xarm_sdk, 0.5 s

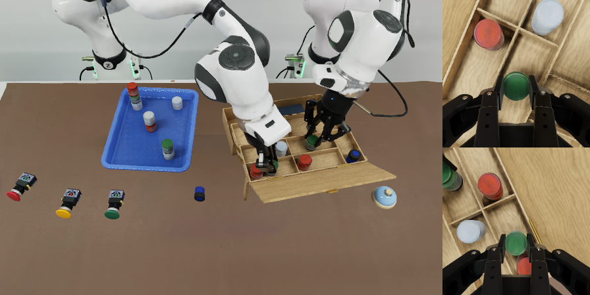R 572 128 126, 9 33 -94, 97 -25 0, 33. L 492 250 127, 20 -27 -94, -81 -58 -1, 32. Camera 1050 -25 873, -58 2 -81, 2 100 1
right.set_servo_cartesian([571.7, 127.7, 126.5, 179.8, -19.7, 75.9])
right.set_gripper_position(317)
left.set_servo_cartesian([492.2, 249.8, 127.4, -179.7, -19.8, -54.7])
left.set_gripper_position(314)

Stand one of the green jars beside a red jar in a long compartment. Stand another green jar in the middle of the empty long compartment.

right.set_servo_cartesian([571.8, 127.5, 126.5, 179.8, -19.7, 75.9])
right.set_gripper_position(463)
left.set_servo_cartesian([491.8, 250.5, 127.1, -179.9, -19.9, -54.4])
left.set_gripper_position(460)
